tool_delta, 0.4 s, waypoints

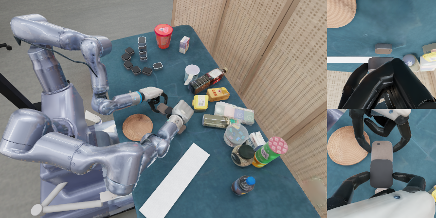R 39 773 468, -45 81 38, 64 -1 77, 39, tips 9 94 120, -3 127 144, -13 80 91, -31 83 85, -46 81 73. L -11 804 510, 53 73 -43, 63 0 78, 46, tips 13 93 120, 31 132 139, 33 73 86, 42 80 64, 57 79 56. Camera 907, 0 85 53, 100 0 0

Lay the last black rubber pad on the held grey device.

R519501519499500501484t500500500i500500500 L501500500500500500479t500499501i500499500
